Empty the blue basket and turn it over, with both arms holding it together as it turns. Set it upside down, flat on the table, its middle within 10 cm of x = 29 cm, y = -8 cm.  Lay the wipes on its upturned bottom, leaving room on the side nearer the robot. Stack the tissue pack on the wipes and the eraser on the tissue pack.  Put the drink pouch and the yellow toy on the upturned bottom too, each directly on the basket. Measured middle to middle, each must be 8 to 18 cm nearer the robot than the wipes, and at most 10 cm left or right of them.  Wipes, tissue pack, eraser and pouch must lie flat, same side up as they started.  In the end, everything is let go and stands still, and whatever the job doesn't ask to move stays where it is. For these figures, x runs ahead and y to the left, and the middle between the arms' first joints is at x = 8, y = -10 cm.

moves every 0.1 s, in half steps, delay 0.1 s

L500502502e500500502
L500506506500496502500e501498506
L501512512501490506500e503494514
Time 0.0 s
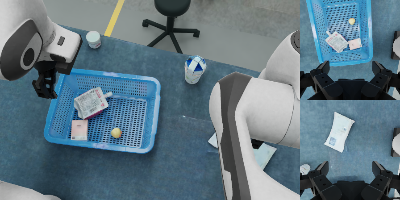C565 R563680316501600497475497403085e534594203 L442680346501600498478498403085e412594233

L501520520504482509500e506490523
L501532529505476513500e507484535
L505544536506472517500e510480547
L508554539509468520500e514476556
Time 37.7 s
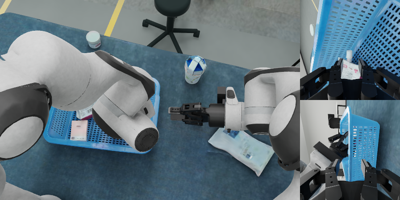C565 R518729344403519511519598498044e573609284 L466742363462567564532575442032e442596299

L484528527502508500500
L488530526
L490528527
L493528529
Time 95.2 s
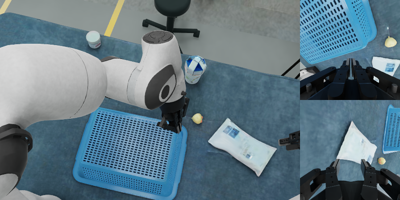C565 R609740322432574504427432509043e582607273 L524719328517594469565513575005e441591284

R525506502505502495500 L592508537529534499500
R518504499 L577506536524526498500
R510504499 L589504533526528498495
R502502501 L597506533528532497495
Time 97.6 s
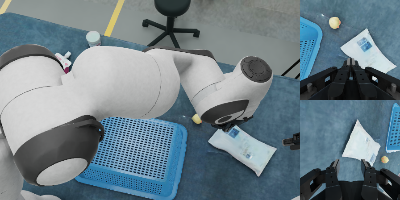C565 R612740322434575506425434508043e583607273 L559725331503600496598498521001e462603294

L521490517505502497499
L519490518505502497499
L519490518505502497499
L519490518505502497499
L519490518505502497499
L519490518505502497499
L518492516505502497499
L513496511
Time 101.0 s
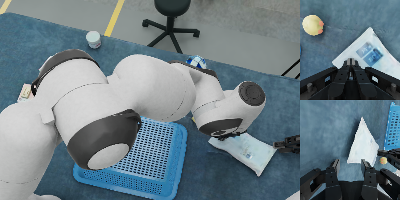C565 R608750323425566508434425507043e590616277 L562752332499600499600501507001e474618303

R496502499 L504512507
R496502499 L504512507
L504512507
L504512507
L502510508
L501510506
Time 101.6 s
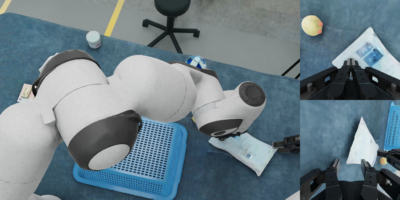C565 R607750323425566508435425507043e590616277 L562752332499600500600501507001e475618302

R485498500500500506500 L501510506
R471496501501500510500 L501510506
R459494502501500514500 L501510506
R451492502501498518500 L501510506
R451490502501498518500 L501510506
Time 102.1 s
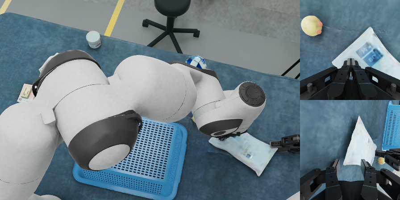C565 R603750324422562508438422506043e590616277 L562752332499600500600501507001e475618302

R455490501500498516500 L501510506
R457488503501500514500 L501510504
R451486502502500516500 L501510504
R457484501501498514500 L501510504
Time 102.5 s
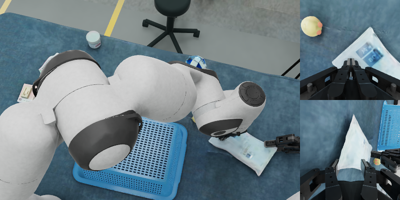C565 R599750324420559509442419506043e591617278 L562752333499600500600501507001e475618302

R463486499501498512500 L501508504
R475486500500498508460 L500510502
R481486499500498506460 L500510502
R483486498500498506461 L500510502
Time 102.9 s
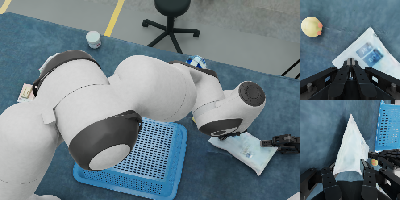C565 R597750324418557509443418506030e591617278 L562752333499600500600501507001e475618302

R482486501500498506470 L502510500
R480486501500498506479 L502510500
R480486501500498506484 L502508500
R480486501500498506485 L504508499
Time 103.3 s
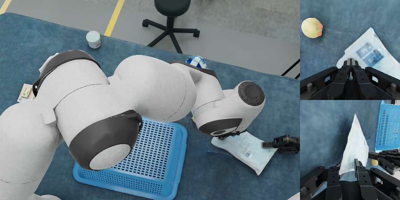C565 R597750324418557510443418506015e591617278 L562752333499600500600501507001e475618302

R480486501500498506485 L504508499
R480486501500498506490 L504508499
R480486501500498506490 L504506499
R480486501500498506490 L503506497
R479486499500496506490 L503506497
R481486499500496506490 L503478497
R481488499500496506490 L503448497
R481462499500496506490 L503406497
R482438501500496506490 L503366495
R490402501499498504490 L496338493
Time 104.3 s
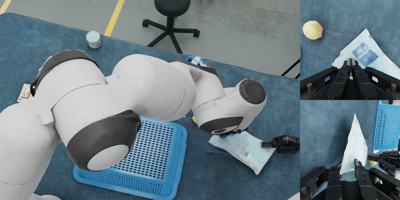C565 R595748324416553509447415505013e590615277 L564746335501600502600499507001e473615301

R502378500499500502487 L484326487
R509358496497502505488 L457330494495502503499
R514352490496502507491 L436340502495502503499
R519366485493502506494 L412376510495508505514
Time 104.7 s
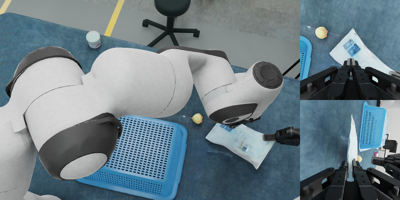C565 R593730327413548510451413502007e586610273 L565723336502600503600498506001e466606296

R518384483493502506494 L392408513493512506510
R518402483491502506494 L385436510493514506507
R518422483491500504494 L381456510493514506507
R519438485491500504494 L380464508493514504508
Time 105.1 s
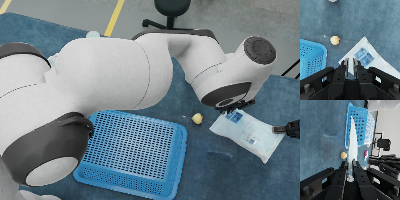C565 R594715326411544511456410501007e582604268 L554713343501600503600499500013e457599293

R520448489490500502494 L382468505493514504506
R518464489492500500494 L386468506495514503507
R518476489491500498494 L394468504497512503507
R518484489491500498494 L405470499496510501505
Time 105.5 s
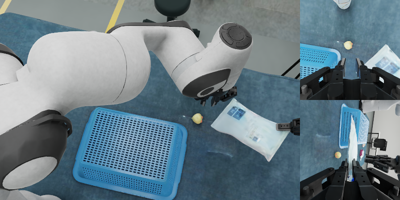C565 R594710326410542510458409501007e581603267 L541710348500600502600500493026e450596291

R518488489491500498494 L418474494496508501500
R518488489491500496494 L430476491496506501500
R518488489491502496494 L440480490496506501500
R518488489491502496494 L448482488496504501500
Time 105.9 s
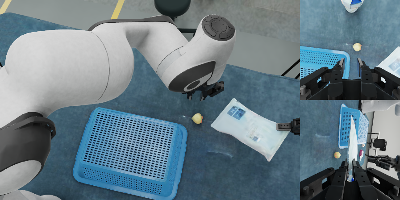C565 R594709326410542510458409501007e581603267 L534708350500600502599500489026e446593289

R518488489491500496494 L451484488
R518488489491500496494 L453484487496504499500
R518488489491500496494 L453484487
R518488489491500496494 L454484489
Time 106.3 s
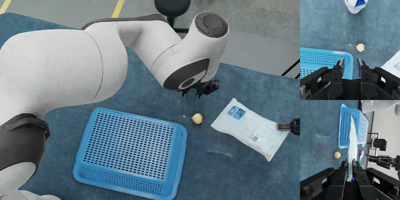C565 R594709326410542510458409501007e581603267 L531708351500600501599500487026e444592288

R518488489491500496494 L458484488
R518490489493500496494 L463484485
R513492493 L471486483
R505496495 L474488480
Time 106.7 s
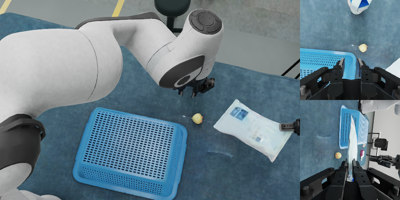C565 R596708325410543510457410504007e581602266 L528707352500600501599500487026e443592287

L474488480
R498502499 L476488479
R498504499 L477488481
R498504499 L477488481
R498504499 L477488481
R498504499 L477488481
R498504499 L477488481
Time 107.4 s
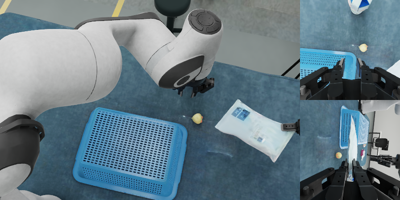C565 R596708325410543510457410504007e581602266 L528707352500600501599500487026e443592286

L477490483
L483492488
L489494490
L494498493
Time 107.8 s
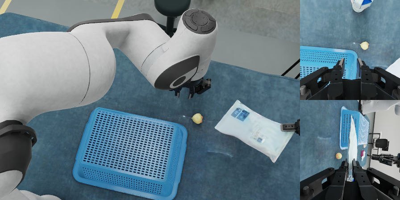C565 R596708325410544509457410504007e581602266 L526706351501600501599499487026e441591284

L499500494
L499502496
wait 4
R470500505500496502494 L478504502499502502506
R440500509500492502494 L456506505499502502506
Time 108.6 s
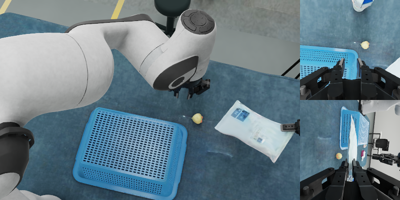C565 R596708325410544509457410504007e580602267 L525706350501600500599499487028e440590284

R442500508500492500494 L456506505
R425498513500490500494 L446504507
R415492515501490498494 L442502508
R405490516503490497494 L436504510
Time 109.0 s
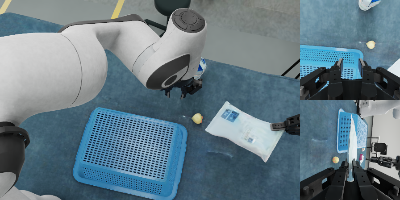C565 R587709326409542502458409503007e578602268 L518707351499600499599501486032e438590283

R397490518503490495494 L429504512501502498505
R395490518503492495494 L425506515503502497505
R393490519503492495494 L424506517505502497500
R393490519503494497494 L424508517505502497500
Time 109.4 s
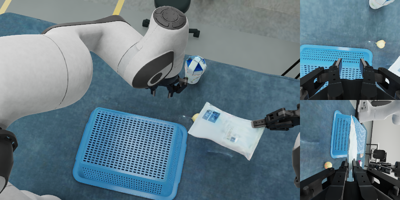C565 R572708328409542494458409499007e573599269 L507708353498600498599501485037e435589280

R395490518503494497494 L425508515505502497500
R396490520503494497494 L427508514
R398490520503494497494 L427506514503502497505
R398490520503494497494 L428506516503502495505
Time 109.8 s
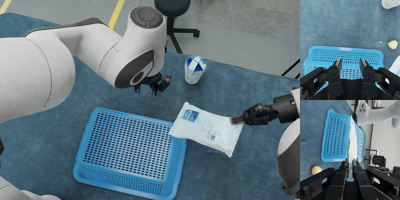C565 R557708330410542487458409496007e567597269 L495710355498600498599502484038e431588277

R398492520503494497494 L428506516503502495500
R398492520503494497494 L428506518505502497500
R398492520503494497494 L428508516505502497500
R398492520503494497494 L430508516505502497500
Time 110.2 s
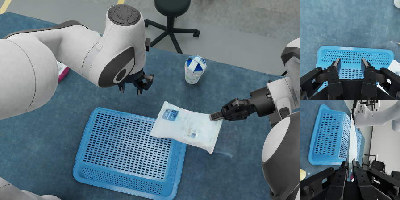C565 R543707333411542481459409493007e562596269 L484711357499600498599501484042e428587274

R398492520503494497494 L428508518505502497505
R398492520503494497494 L426506519505502497505
R400492519503494497494 L426506519506502499500
R400496519503492497494 L424506519506502499500
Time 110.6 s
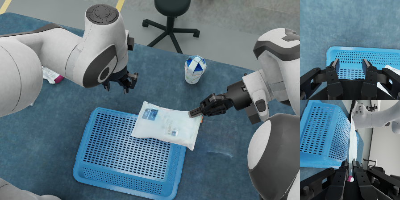C565 R528707335413542474459409490007e558595271 L473713359500600497599500483047e425587272

R400498519503490497494 L424508519506504499500
R402500521504490499494 L425508521506504500500
R415516522504494499494 L417510523506504500505
R425532523 L411510524506504500505
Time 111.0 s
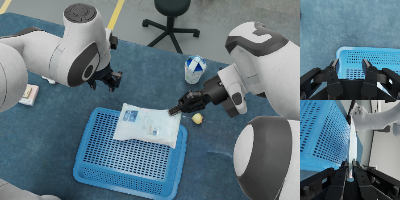C565 R513707336416543468459410485006e554596273 L461714360500600497598499483048e423586271

R446536524 L425508521506504500500
R470552520 L421508522506504500500
R486564520 L417508523507504502500
R497558519501504504494 L427508521507504502500
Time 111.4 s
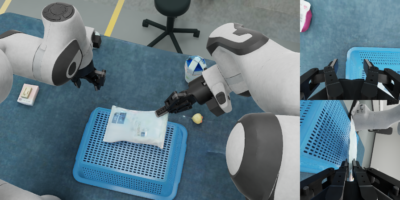C565 R507713337417544467458410486006e554597276 L450716363501600497598499482051e421586271

R501560520503504503494 L421508522507504502505
R505568521505504503494 L417510523505504503505
R505566521506502500494 L427508522505504503500
R505566521508502500494 L421510524505504503500
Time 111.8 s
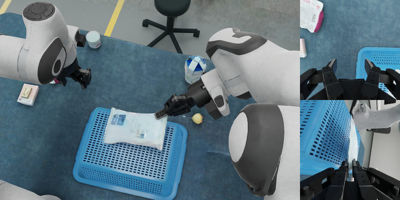C565 R507718337415541466461409488007e556600280 L438717364501600498598499481056e419586271

R505566521510502498494 L416512525505504503500
R505562519509502496494 L425514523505504503500
R501546518509504494521 L418516525505504503506
R496532516509504494521 L414520528505504503506
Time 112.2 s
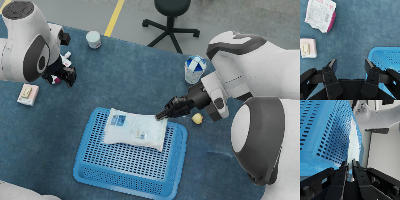C565 R508721337415539466462408489008e557602283 L427717366502600498598498480058e418587271

R496526516511504493520 L424520527503504503500
R494512510508502498511 L417520529503504505500
R496508507508500498500 L411520533503504505500
R498506507506502500500 L421516532503504505500
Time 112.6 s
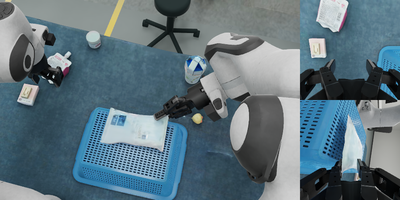C565 R508723338416542467460409488028e557603284 L416719367503600499598497479062e416587273

R516506515506502500500 L414518534501504506505
R534504522506500500500 L408520538501504506505
R541504523506500500500 L419518537501504506500
R559502530506500500500 L415530538501504506500
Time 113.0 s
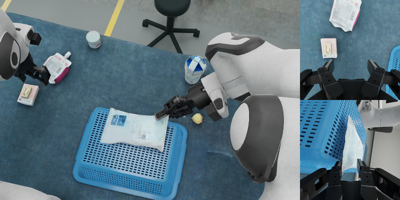C565 R510724339416543467458410487028e557603284 L405721369502600500598498478067e415587277

R568498532 L414538536
R557496529 L434536533
R552482528503500505500 L442542531
R543472524503498505500 L454542530
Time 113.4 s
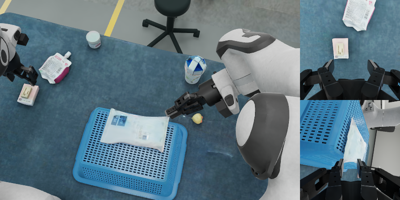C565 R518723342416544469458410487028e560604284 L396724371502600500597498477067e415588282

R539466523 L460542529
R534466520 L463538526
R525474516 L469528524
R521476511 L475526523
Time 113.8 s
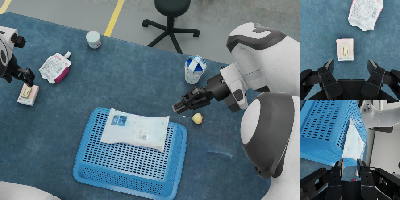C565 R523719345416543468459410485028e561604284 L392729372502600499597498477067e416589288

R518476508 L481524523
R517474508 L483524521
R517472508 L485524520
R518470508 L486526520
